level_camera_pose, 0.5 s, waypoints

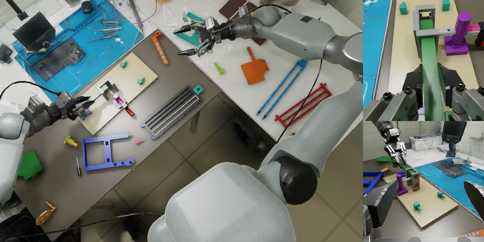R -14 862 508, -97 17 -16, -16 0 99, 81. L -333 992 349, 52 68 52, 70 0 -71, 18. Camera 1074, 0 96 26, 100 0 0
R497716377403517484484500599081 L417748337552568552570500429018

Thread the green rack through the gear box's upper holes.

R497716377403517484484500599080 L419748340552568552570500429000
